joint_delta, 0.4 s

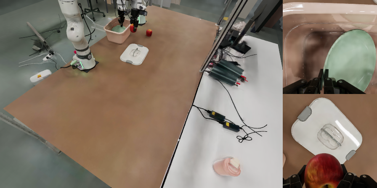R joints 41 4 23 -119 -9 109 17, 242 -97 234, 3 -26 -97, 79 -59 18, 68. L joints -19 -63 -88 -152 -77 116 -56, -41 124 104, 3 -10 -100, 15 -98 10, 6. Camera 856 -1156 868, -24 55 -80, 88 47 6

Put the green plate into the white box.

R500500500500500500500460 L561515445532511482510494
